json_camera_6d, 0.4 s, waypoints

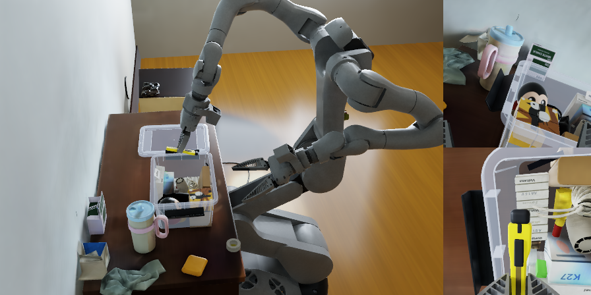R -153 2 1889, -32 75 58, 5 62 -78, 12. L 61 122 1689, -91 38 15, -24 -78 58, 119. Camera 1242, 0 -83 -56
{"right": {"position": [-0.153, 0.002, 1.889], "rotation": [0.946, 0.223, 0.236, 0.048, 0.621, -0.782], "gripper": 0.012}, "left": {"position": [0.061, 0.122, 1.689], "rotation": [-0.336, -0.492, -0.803, -0.236, -0.781, 0.578], "gripper": 0.119}}

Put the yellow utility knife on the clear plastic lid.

{"right": {"position": [-0.179, -0.087, 2.002], "rotation": [0.938, 0.250, 0.242, 0.038, 0.617, -0.786], "gripper": 0.006}, "left": {"position": [0.061, 0.122, 1.689], "rotation": [-0.336, -0.492, -0.803, -0.236, -0.781, 0.578], "gripper": 0.119}}
